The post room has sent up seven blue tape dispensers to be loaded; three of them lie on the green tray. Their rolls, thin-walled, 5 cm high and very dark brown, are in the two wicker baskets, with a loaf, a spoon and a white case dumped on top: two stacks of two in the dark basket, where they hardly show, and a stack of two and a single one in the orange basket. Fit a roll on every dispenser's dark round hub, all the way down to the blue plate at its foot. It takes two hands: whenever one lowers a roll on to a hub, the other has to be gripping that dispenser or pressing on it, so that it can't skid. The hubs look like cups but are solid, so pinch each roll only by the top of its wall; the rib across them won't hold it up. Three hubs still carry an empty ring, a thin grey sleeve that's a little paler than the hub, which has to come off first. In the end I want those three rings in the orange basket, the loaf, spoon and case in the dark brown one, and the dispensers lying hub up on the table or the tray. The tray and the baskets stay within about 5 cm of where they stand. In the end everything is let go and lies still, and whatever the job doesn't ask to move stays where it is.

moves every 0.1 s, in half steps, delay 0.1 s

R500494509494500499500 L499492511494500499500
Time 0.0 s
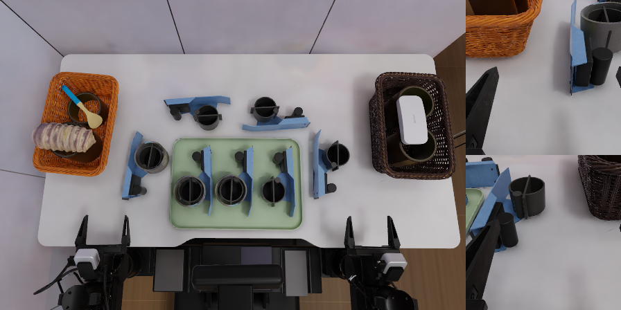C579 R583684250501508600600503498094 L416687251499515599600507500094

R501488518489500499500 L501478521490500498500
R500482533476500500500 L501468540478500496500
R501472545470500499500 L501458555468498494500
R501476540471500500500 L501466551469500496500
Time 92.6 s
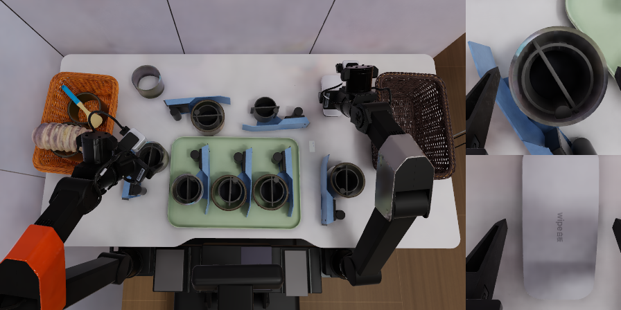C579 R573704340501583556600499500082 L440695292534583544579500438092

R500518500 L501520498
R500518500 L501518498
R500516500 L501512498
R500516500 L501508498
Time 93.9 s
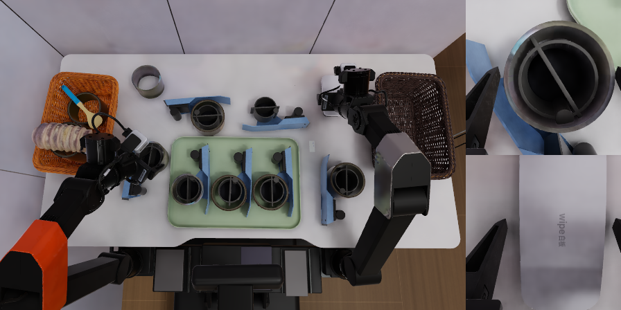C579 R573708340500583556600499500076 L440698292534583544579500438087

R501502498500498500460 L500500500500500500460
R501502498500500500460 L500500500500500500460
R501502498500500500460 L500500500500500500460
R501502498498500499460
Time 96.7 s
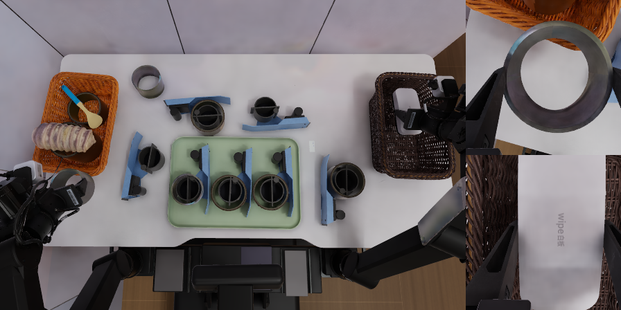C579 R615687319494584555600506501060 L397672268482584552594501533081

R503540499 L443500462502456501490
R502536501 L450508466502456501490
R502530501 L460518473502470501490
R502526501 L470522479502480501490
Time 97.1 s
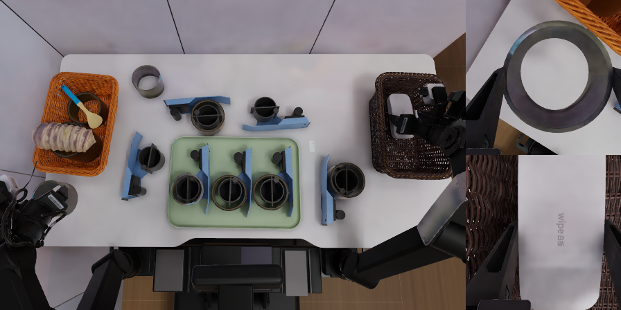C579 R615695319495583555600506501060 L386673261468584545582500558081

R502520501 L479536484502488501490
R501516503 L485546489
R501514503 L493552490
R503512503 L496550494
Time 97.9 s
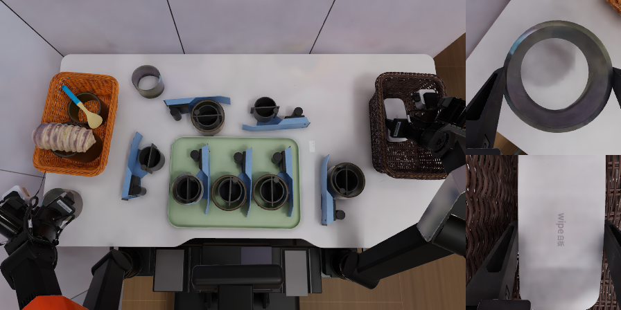C579 R615702318494583555600506501060 L382690258465584542577500563081

R503504503 L500520500
L500518500
R503496503 L500516500
R501496503 L502514501
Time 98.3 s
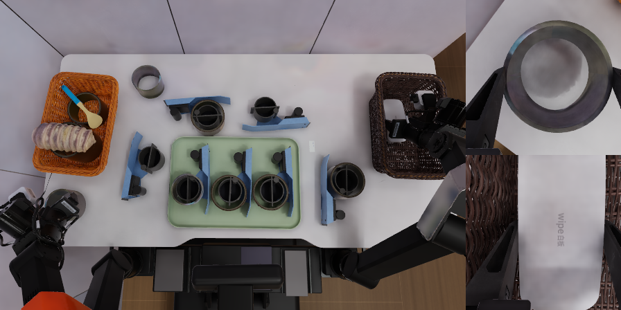C579 R615703318494583555600506501060 L382694258465583543577500563081

R501496503 L502514501
R501496503 L499514502
R501496503 L500514500
L500512500
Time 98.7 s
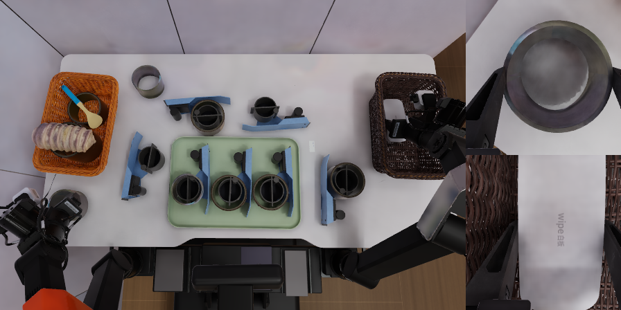C579 R615703318494583555600506501060 L382697258465583543577500563081

L500508500
L500504500
L503504499
L503504499
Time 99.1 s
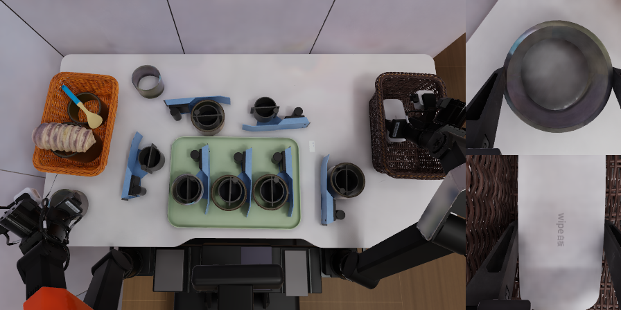C579 R615703318494583555600506501060 L382698258464583544577500563081

L503504499
L503504499
L501504498
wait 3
R500500500500500500514 L501502498498500499514
R500500500500500500514 L501502498498500499514
R501500498500500500512 L500502500498500499512
hold
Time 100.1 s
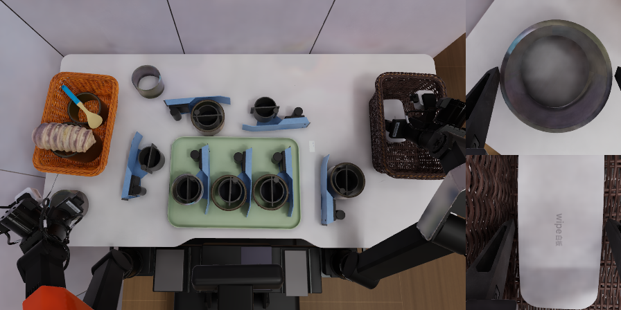C579 R615703318494583555600506501071 L382699258465583543577500563093

L499496502
L499496502
hold
R500488500 L500484500
R500474500 L500470500
R499436502 L498448504
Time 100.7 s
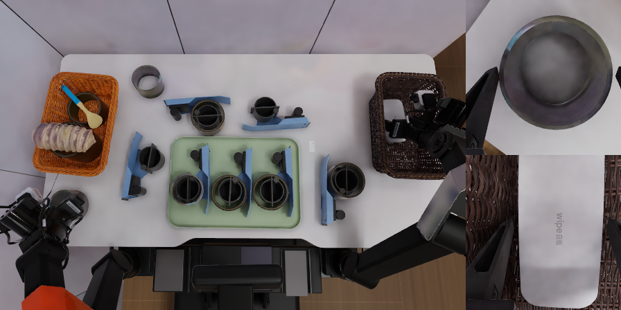C579 R615702318494584555600506501072 L382698257466584541577500563093

R501408503 L497432503
R502390505 L497404505
R503390503 L498384508
R503416503 L503400526508490510500
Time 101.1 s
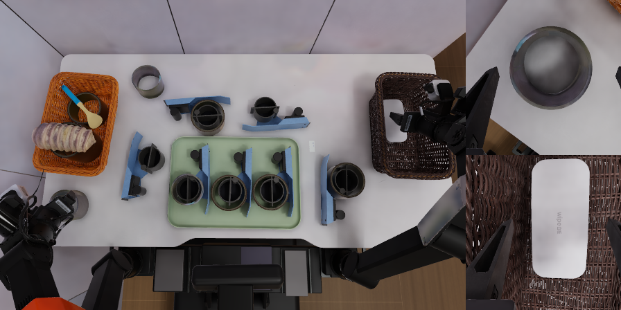C579 R615687318494584554600506501072 L383685258466585541578500563093

R503442503 L509428542509480513500
R502474501 L527462561508482515500
R503496499 L530478573509480518500
L535492580508480515500
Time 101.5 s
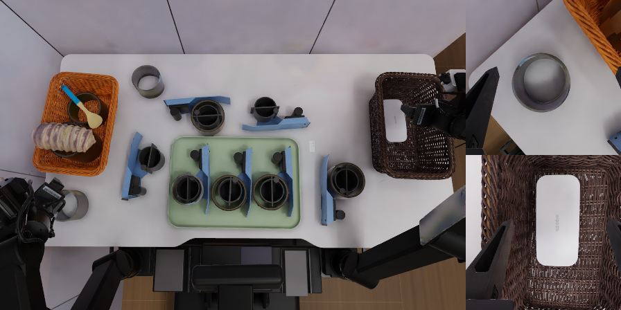C579 R615676319495583556600505501072 L383671264449577538563503578093

L537498581505480513500
L535502580502478514500
L535504582501478516500
L530506573500478515500
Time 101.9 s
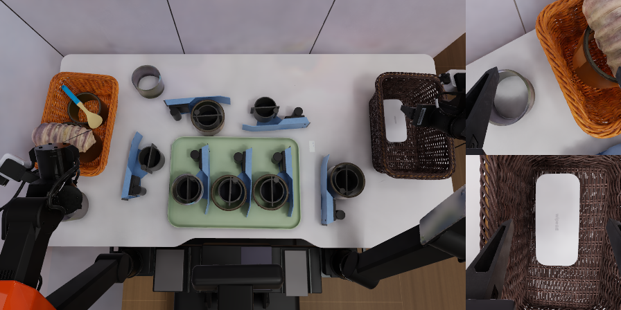C579 R615677319495583556600506501072 L388667277434567533545501589093

L528508568499480513500
L522510557497484512500
L518510550498486510500
L516508541498488508500
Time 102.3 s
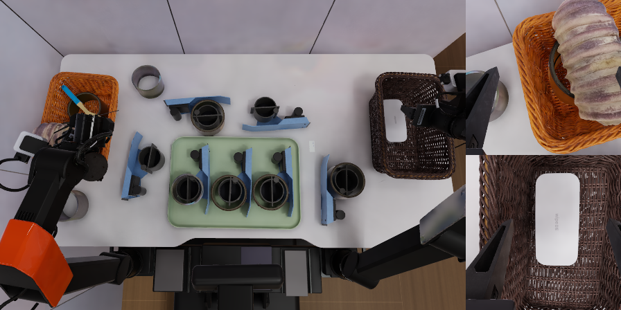C579 R616677319495583556600506501072 L392666288424560524531501595093

L514508535499490506500
L511506529497492505500
L508506526497492505500
L507506523500492504500
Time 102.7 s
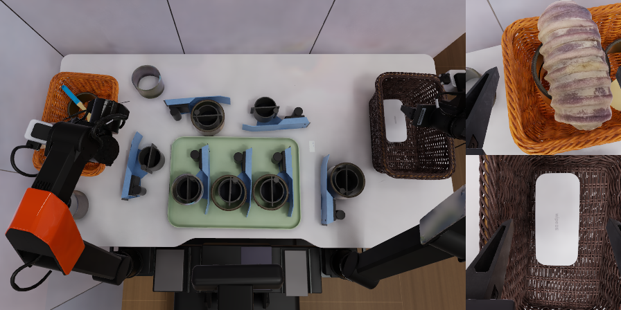C579 R616677319495583556600506501072 L394666293420557519524501597093

L508506521500494504500
L507504519498494504500
L508502517498494504500
L506504516500494504500
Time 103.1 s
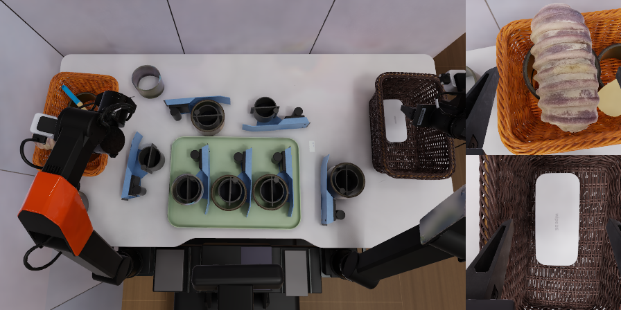C579 R616677319495583556600506501072 L395666296417554515519501598093

L506506516
L504506511
L503502508
hold
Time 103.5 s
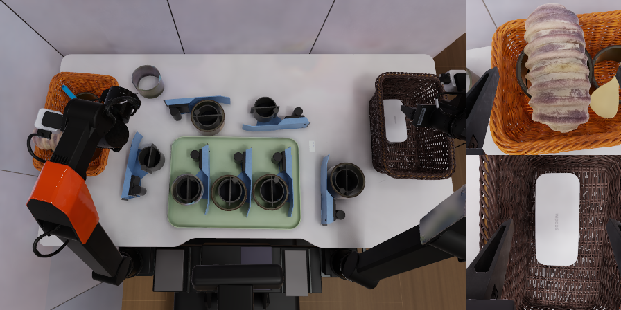C579 R616677319495583556600506501072 L395666298416553513517502599093

hold
hold
hold
L499510502500496496500
L496520505500494491500
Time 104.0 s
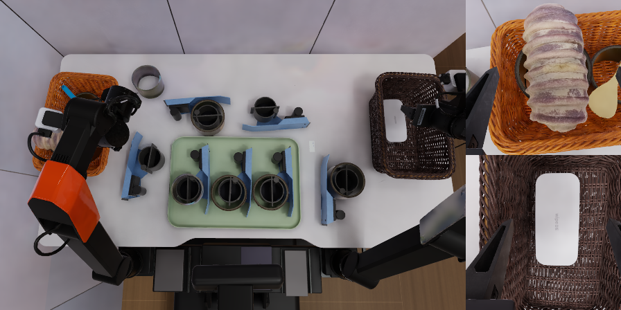C579 R616677319495583556600506501072 L395666298416553513516501599093

L493530506498492486500
L490534507499490484500
L489532504498494490500
L491528505
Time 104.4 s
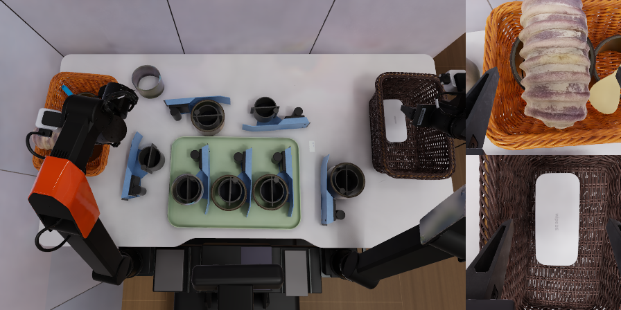C579 R616677319495583556600506501072 L395671299421560510512500599093

L496522500
L496518498
L496516498
L496514498
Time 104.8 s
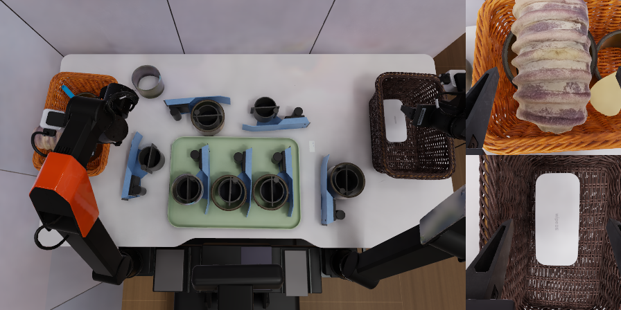C579 R616677319495583556600506501072 L395676300421561509512501599093

L496512498
L497512497
L497512497
L496510498
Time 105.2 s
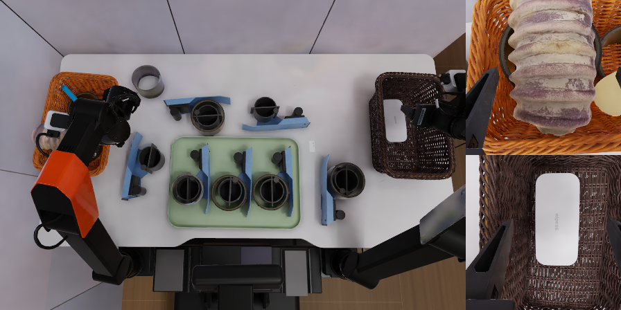C579 R616677319495583556600506501072 L395679300421561509512502599093

L498504499
hold
L496498498
L496498498
